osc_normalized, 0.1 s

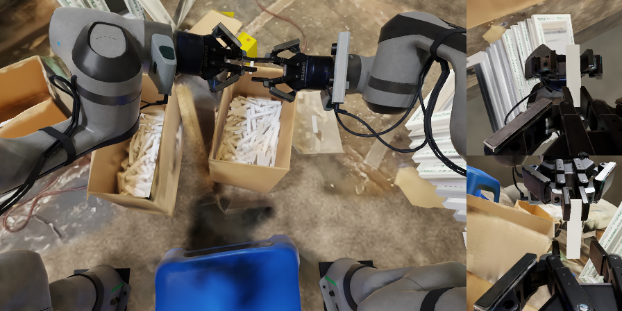R 500 -87 399, 8 100 0, 90 -7 42, 39. L 482 -68 440, 10 -91 -39, 90 -8 43, 15. Camera 127 -17 907, 31 -2 -95, -3 -100 1

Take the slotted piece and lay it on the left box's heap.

[-0.004, -0.038, -0.001, 0.000, 0.000, 0.000, 0.11, -0.005, 0.035, 0.013, 0.000, 0.000, 0.000, 1.00]
